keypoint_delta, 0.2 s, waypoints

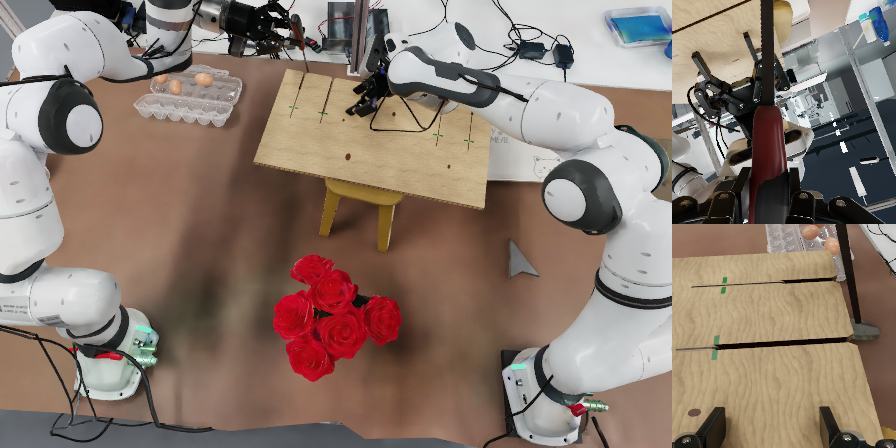R 61 939 823, -62 76 17, 26 0 96, 71. L -78 782 883, 97 14 -20, 24 -36 90, 30. Camera 1196, 2 90 44, 100 -2 0

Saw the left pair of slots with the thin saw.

R501514503502500502499500494 L491498461494507488510493544
